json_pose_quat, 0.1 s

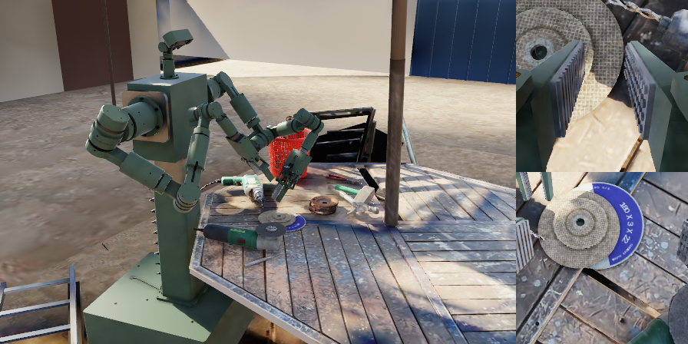R 390 -15 226, 36 47 -81, 79 -61 0, 85. L 385 153 73, -37 -48 -80, -78 62 -1, 26. Camera 937 -1618 861, -32 88 -34, 94 34 0
{"right": {"position": [0.390, -0.015, 0.226], "rotation": [0.136, -0.853, -0.420, -0.278], "gripper": 0.085}, "left": {"position": [0.385, 0.153, 0.073], "rotation": [0.285, 0.412, -0.854, 0.142], "gripper": 0.026}}

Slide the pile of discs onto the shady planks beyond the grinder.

{"right": {"rotation": [0.137, -0.853, -0.420, -0.278]}, "left": {"position": [0.370, 0.165, 0.043], "rotation": [0.290, 0.367, -0.876, 0.121], "gripper": 0.010}}
